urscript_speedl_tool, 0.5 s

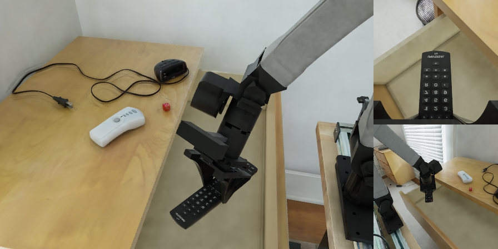R 63 504 403, -40 82 -41, -66 5 75, 45. Camera 476, 0 63 78, 100 0 0

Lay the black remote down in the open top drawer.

speedl(in_tool([-0.068, 0.000, 0.091, -0.01, 0.01, 0.00]), a=5)
rq_move(255)
